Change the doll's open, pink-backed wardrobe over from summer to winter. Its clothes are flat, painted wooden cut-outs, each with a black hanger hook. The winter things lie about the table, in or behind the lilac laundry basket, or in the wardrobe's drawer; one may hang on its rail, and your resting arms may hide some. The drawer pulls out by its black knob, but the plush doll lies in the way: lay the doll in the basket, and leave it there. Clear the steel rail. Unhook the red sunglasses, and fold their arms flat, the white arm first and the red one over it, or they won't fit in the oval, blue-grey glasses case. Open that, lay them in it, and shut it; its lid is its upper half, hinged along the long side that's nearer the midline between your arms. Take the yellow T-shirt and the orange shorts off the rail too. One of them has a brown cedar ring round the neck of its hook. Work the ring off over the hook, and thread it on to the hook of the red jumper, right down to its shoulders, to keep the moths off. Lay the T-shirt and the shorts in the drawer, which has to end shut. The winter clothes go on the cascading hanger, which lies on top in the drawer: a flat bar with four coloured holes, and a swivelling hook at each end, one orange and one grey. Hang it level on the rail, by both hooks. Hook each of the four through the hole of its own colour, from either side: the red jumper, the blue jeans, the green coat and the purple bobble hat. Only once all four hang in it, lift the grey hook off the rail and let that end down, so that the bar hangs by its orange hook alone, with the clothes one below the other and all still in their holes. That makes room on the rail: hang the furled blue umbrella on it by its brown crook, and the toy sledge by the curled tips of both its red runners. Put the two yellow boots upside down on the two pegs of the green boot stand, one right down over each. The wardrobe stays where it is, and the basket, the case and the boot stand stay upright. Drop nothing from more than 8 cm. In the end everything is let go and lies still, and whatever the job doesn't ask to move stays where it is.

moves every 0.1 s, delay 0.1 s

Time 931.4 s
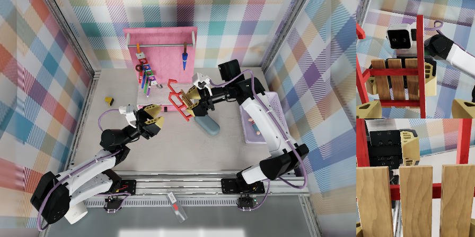C560 R503641346407534490498524597065 L484638336583453531519473406052

L528482507501506500500
L523487505500505500500
L515493502500503500500
L512496502500503500500
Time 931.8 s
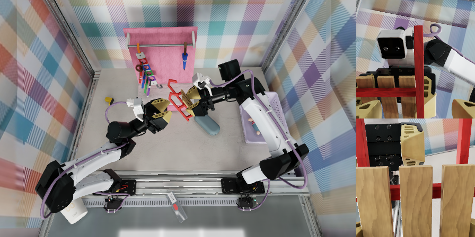C560 R503641346407534490498524597065 L492633338584452525514474405052

L511498503
L510498503
L510497501499502500500
L510497502
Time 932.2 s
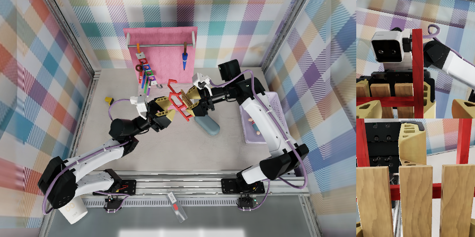C560 R503641346407534490498524597065 L495631338584451523512474404052

L510499503499502501500
L508501504
L506503503
L505504502
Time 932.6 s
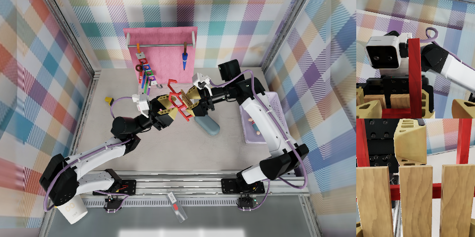C560 R503641346407534490498524597065 L497629339584451522510474404052

L504504501
L504505501
L504505501
L504505501
L504504500
L504504500
L503504500
L503504501
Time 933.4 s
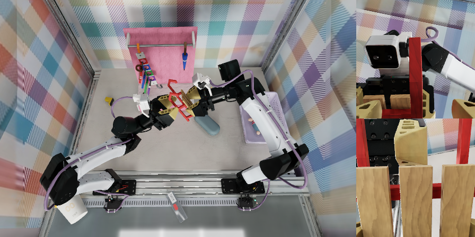C560 R503642346407534490498524597065 L497630339584451522510474404052

L503504501
L503504501
L502503501
L502503501
L502503501
L502502500
L502503500
L502502500
L502502500
L502502500
L502502500
L501502501
L501502501
L501502501
L501502501
L501502501499501501460
L501502501499501501460
L501502501499501501468
L501502501499501501488
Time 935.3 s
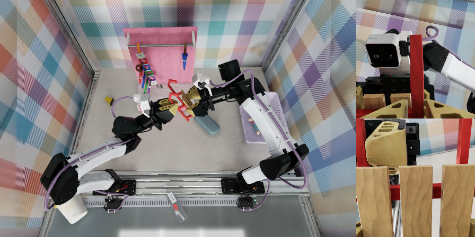C560 R503641346407534490498524597065 L497630339584451522510474404010

L501502501499500501495
L501502500499501501495
L501503500499500501495
L501503501
L501503501
L501502501
L501503501
L501503501
L501503501
L501503501
L501503501
L501503501
L501502501
L501503501
L501502501
L501502501
L501503501
L501502501
L501502501
L501503501
L501502501
L501502501
L501502501
L501502501
L501502501
L501502501
L501502501
L501502501
R501500500500500500518 L500502501
R502499501500501500518
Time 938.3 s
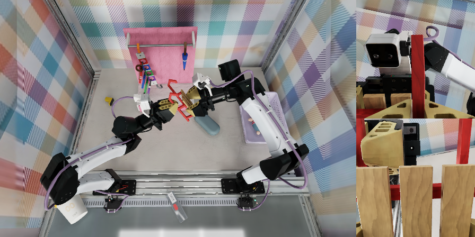C560 R503641346407534490498523597066 L497629339585451522510474404006

R502500501500501500516
L498497498
L497494497503500497495
L496493496503500497495
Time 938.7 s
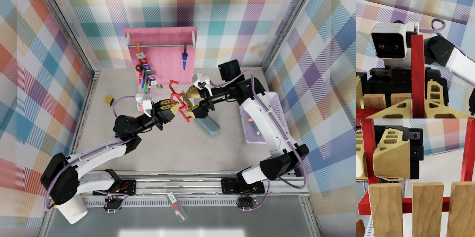C560 R503641346407534490498524597082 L498632340586455523511471405006

R515494503502506501500 L495494496503500497495
R529489505504511501500 L493495496503500497495
R529488505505510502500 L493495496503500497495
R532493510507514502500 L493496502503496498495
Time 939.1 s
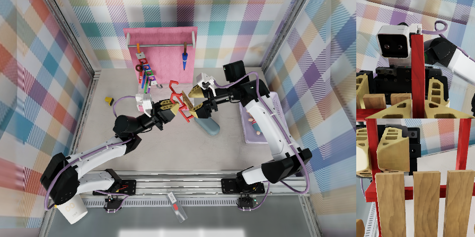C560 R507640346406533496504521598082 L498632340586455523511471405007

R533504514506516501500 L492496507502493500495
R527507516504514501500 L492496507502492500495
R526509523507516501500 L492494516501487502495
R526513527508519501500 L490490523502481503495
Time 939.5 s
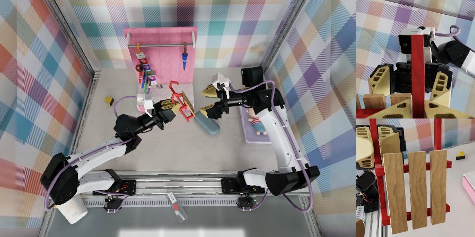C560 R517640348406531511517518597082 L499634342587458527515470406007

R523514526507517500500 L489486521503482502495
R525511530509519500500 L488485523503480502495
R528511534512521500500 L488486526502479503495
R525511530510519500500 L489486522502482502495
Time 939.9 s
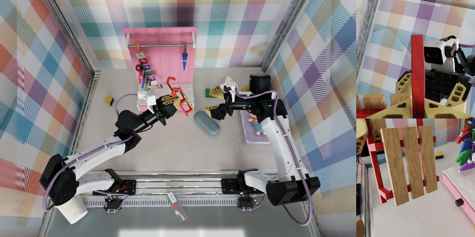C560 R525646352408529527532515594082 L499635349584465541532470410007

R528510532510521500500 L489486524502480503495
R530508534512522500500 L490488527502479504495
R527508531510520500500 L491489523502481503495
R529508532511521500500 L493491525502481504495
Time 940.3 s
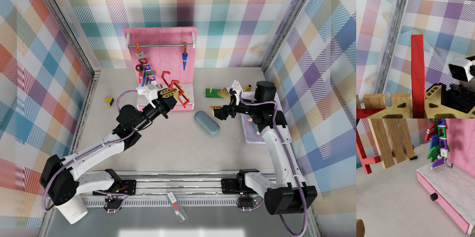C560 R534654359416527546550511586082 L497633358576471558552473419007

R532507534512523500500 L494495528500479506495
R530505530511521499500 L495494525500482505495
R532505532511522499500 L494493526501481505495
R535504534513524500500 L493492528501479505495
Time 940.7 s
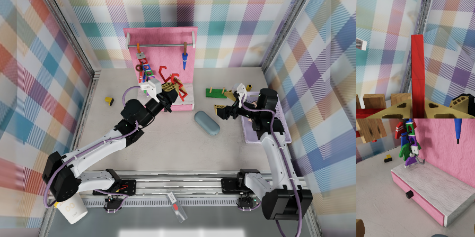C560 R540659365424523561564507577082 L497634365567478571567476429007

R532504530511522500500 L494492524501482503495
R524497523509516499500 L493492526501481504495
R515486517509511499500 L491492529501478505495
R511486513508508498500 L492490534501475506495
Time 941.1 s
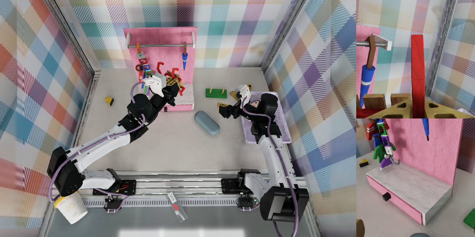C560 R546663370432521570573505568082 L496635373557484581578480441007

R510489511507507498500 L492491536500474507495
R509491510506506498500 L491493536500473508495
R509492509505506499500 L490494536500472508495
R509493509505506499500 L489495536500472508495
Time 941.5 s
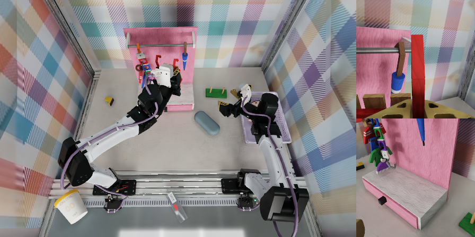C560 R546662371433519572574503567082 L496634386534491594593489465007

R509493508504505499500 L489496535499474507495
R509494508504505498500 L490496525500480505495
R509494508504505498500 L490499520500485503495
R508494508504505498500 L490500518501489501495
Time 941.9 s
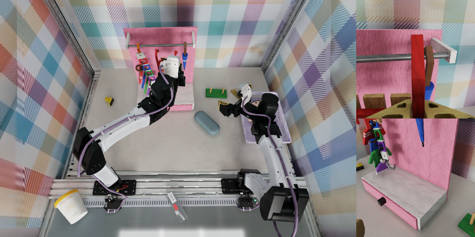C560 R547661371433519572574503567082 L495635394515495599599497485007

R508494508504505498500 L493500518501492500495
R508494508504505498500 L496501517501494499495
R508494508504505498500 L494500516502494499495
R508494508504505498500 L493498514502495498495
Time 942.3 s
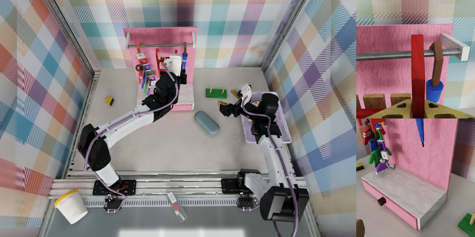C560 R547661371434519572574503567082 L496636398510497599599500490007

R507494507504505499500 L493497513502495498495
R506494506503504499500 L494496513503496498495
R504496504502502499500 L494496514503496498495
R503497503 L495497512503496498495
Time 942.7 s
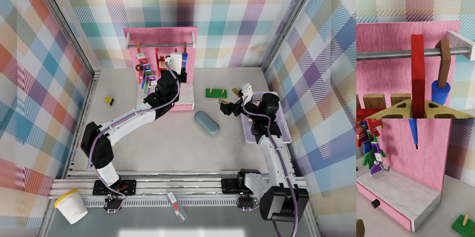C560 R548661372436518575576501565082 L495638400507498600600501493007

R502497503 L495495509503497497495
R501497502 L496493506503498496495
R501497502 L495492505503498496495
R501497502 L495492505503498496495
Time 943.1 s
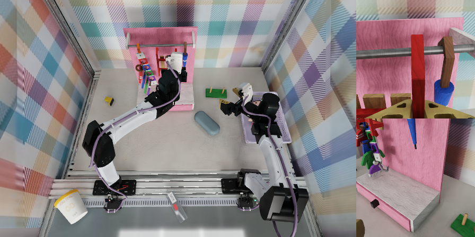C560 R548661372437518575577501564082 L495638402506498600600502494007

R501497502 L495493505503498496495
R501497502 L495494505503498496495
R501497502 L495493505503498496495
R501497502 L495493505503498496495
R501497502 L495494505503498496495
R501497502 L495494505503498496495
R500497502 L495494505503498496495
R500497501 L495493505503498496495
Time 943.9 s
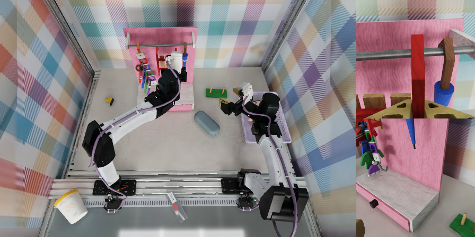C560 R549660373437518576577501564082 L495638402506498600600502494007

L495494505503498496495
L496494504503498496495
L497494504503499497495
L498494503503499497495
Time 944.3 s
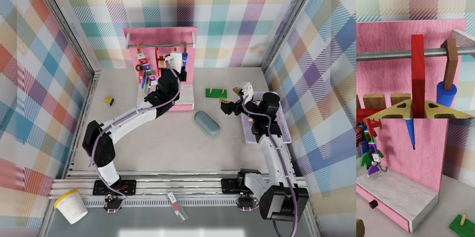C560 R549660373437518576577501564082 L494638402505498600600502495007

L498494503503499497495
L498494503503499496495
L498494503503499496495
L498494503503499497495
L498494503503499496495
L498494503503499497495
L498494503503499497495
L498494503503499496495
L498494503503499496495
L498494503503499496495
L498494503503499497495
L498494503503499497495
L498493503503499496495
L498493503503499496495
L498492503503499496495
L497493503503499496495
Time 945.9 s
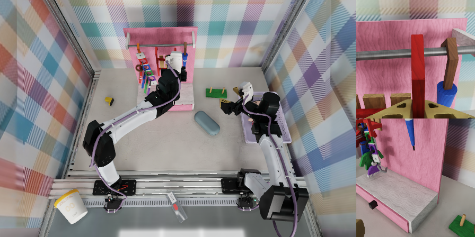C560 R549660373437518576577500564082 L494638402505498600600502495007

L497493502503499497495
L497494502503499497495
L498494502503500497495
L498494502503500497495
L498494502503500497495
L498494502503500497495
L498494502503500497495
L498495501503500497495
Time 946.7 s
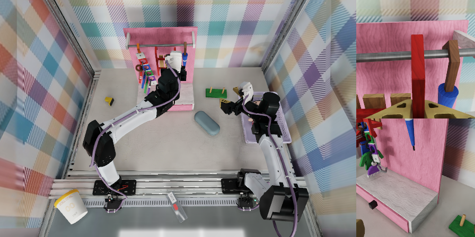C560 R549660373437518576577500564082 L494638403504498600600501496007

L499497501
hold
L501502500
L501503500
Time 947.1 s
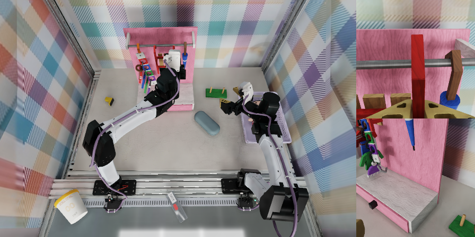C560 R549660373437518576577500564082 L493636403504495600600499496007

L501503500
L501504500
L502504500
L501503503499499500495
L500503506
L499502509
L497499510500498500495
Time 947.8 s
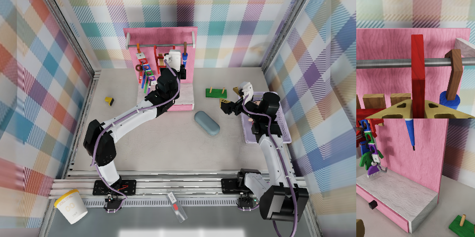C560 R549660373437518576577500564082 L493637405503495600600499497007

L497497509
L499497508501499499495
L500498505
L501498506
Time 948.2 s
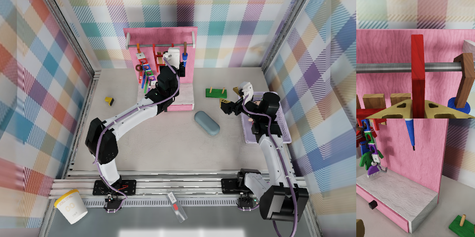C560 R549660373437518576577500564082 L492637407501495600600499499007

L501497507501499499495
L501495509
L502496509
L501497509501499499495
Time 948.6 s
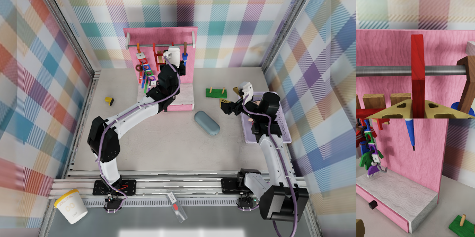C560 R549660373437518576577500564082 L492637410500494600600498500007

L501498509
L501498507
L501498507501499499495
L502497508
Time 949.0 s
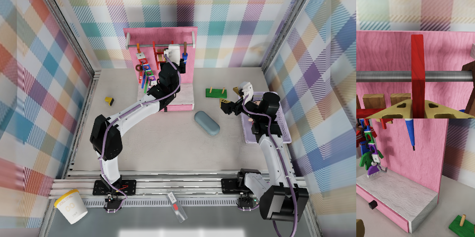C560 R549660373437518576577500564082 L492637412498494600600498501007

L502497507
L501498508
L500498508501499499495
L501497507
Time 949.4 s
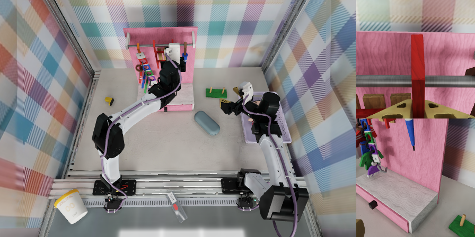C560 R549660373437518576577500564082 L492637414497493600600498502007

L502499507
L502501507500499500495
L501500506
L501503505
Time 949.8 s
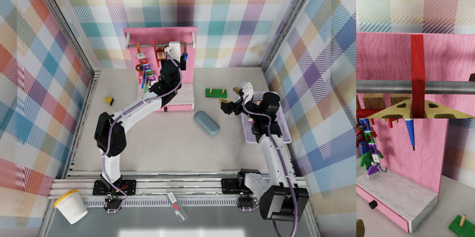C560 R549660373437518576577500564082 L492637417496493600600497503007

L500506503499500501495
L500506503
L501508502498500502495
L502511502497500502495
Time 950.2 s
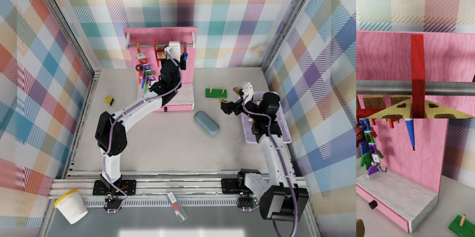C560 R549660373437518576577500564082 L492638417496493600600497504007

L502512501497500502495
L502515501497500503495
L502518501496500503495
L502519501496500503495
L502519501496500503495
L502519501496500503495
L502517501496500503495
L502517501496500503495
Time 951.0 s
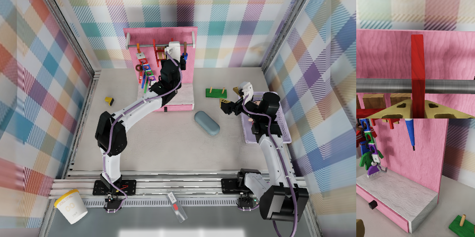C560 R549660373437518576577500564082 L492639418496494600600498504007

L501514501497500503495
L501513500497500502495
L501513500497500502495
L501511500497500502495
